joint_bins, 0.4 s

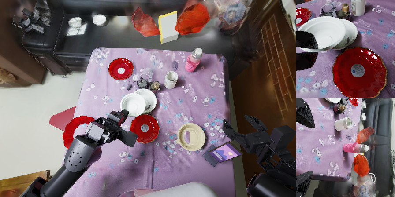R joints 18 -6 -27 -153 19 70 60, 381 -331 244, 79 22 -57, 27 -96 -1, 92. L joints 11 34 -21 -132 -68 15 -71, 379 148 117, 47 -23 -85, -78 34 -53, 4. Camera 208 22 887, 33 3 -94, 9 -100 0

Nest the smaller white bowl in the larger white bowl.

128 128 128 128 128 128 128 255 77 111 114 151 136 111 95 2
